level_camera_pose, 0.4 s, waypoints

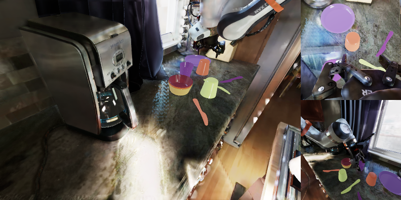R 310 283 765, 29 85 45, 84 0 -54, 88. Camera 428, 1 61 79, 100 -1 0
R578571441529585545584500446088

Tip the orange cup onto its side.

R582577460543577548575500434088
